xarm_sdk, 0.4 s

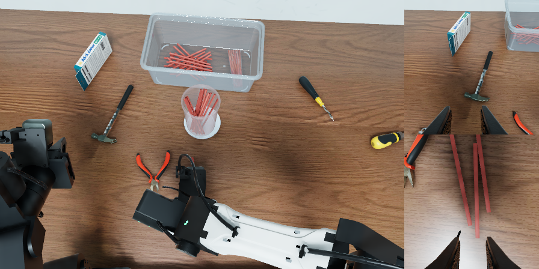R 167 28 80, 40 5 -92, 6 -100 -3, 22. L 247 286 233, 87 2 -48, 2 -100 0, 23. Camera 1 -2 858, 40 1 -91, 4 -100 0
right.set_servo_cartesian([167.1, 27.5, 80.0, -178.2, -23.7, 2.5])
right.set_gripper_position(189)
left.set_servo_cartesian([247.3, 285.6, 233.3, 179.7, -61.1, 1.6])
left.set_gripper_position(197)

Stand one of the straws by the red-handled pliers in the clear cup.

right.set_servo_cartesian([163.7, 25.4, 70.7, -180.4, -23.4, 2.9])
right.set_gripper_position(196)
left.set_servo_cartesian([247.3, 285.5, 233.2, 179.7, -61.0, 1.6])
left.set_gripper_position(204)
